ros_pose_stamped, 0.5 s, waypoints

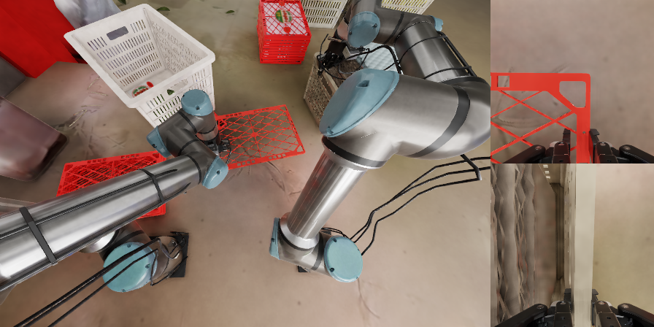R 745 -394 237, 13 3 -99, -21 98 0, 21. L 393 94 110, 1 -3 -100, -21 98 -3, 23. Camera 64 -2 756, 40 -4 -91, -3 -100 3
right_pose: {position: {x: 0.7450, y: -0.3941, z: 0.2369}, orientation: {x: -0.106, y: 0.992, z: 0.006, w: 0.067}}
right_gripper: {position: 0.0213}
left_pose: {position: {x: 0.3929, y: 0.0943, z: 0.1099}, orientation: {x: -0.105, y: 0.994, z: -0.016, w: 0.003}}
left_gripper: {position: 0.0232}

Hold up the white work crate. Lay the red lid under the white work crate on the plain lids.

right_pose: {position: {x: 0.7382, y: -0.3920, z: 0.2859}, orientation: {x: -0.107, y: 0.992, z: 0.006, w: 0.067}}
right_gripper: {position: 0.0425}
left_pose: {position: {x: 0.2895, y: 0.2332, z: 0.1130}, orientation: {x: -0.105, y: 0.994, z: -0.014, w: 0.002}}
left_gripper: {position: 0.0000}
